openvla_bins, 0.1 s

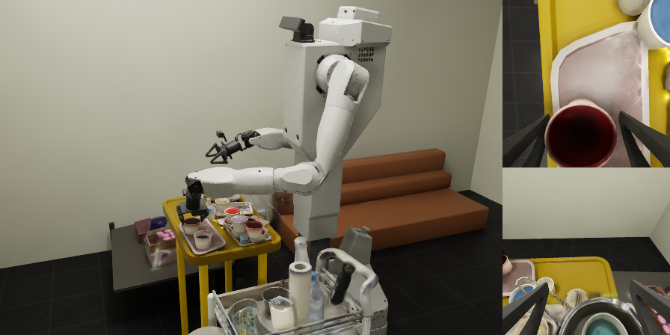R -194 -44 2193, -88 45 -16, -33 -33 89, 89. L -248 225 1938, -12 78 62, 94 -12 33, 78. Camera 937, 0 -94 -34

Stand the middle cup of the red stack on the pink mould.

128 128 128 128 128 128 255 128 127 127 128 128 128 223
